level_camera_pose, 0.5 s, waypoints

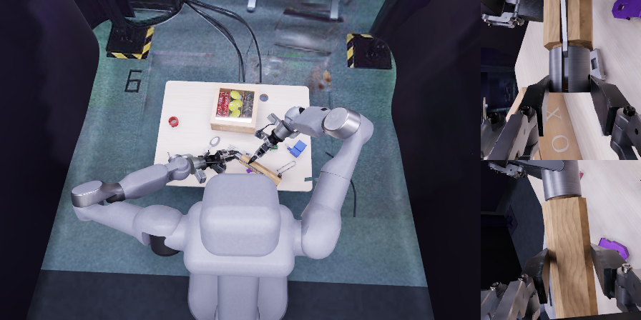R 55 1273 401, -62 65 -44, 34 73 60, 40. L -19 1278 434, 80 47 37, -32 86 -40, 36. Camera 1374, 0 95 30, 100 0 0
R514818350438565456534573560040 L495819359580547537468586460036

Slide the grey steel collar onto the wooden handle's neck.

R514818350438565456534573560000 L496820358580547537468586459000
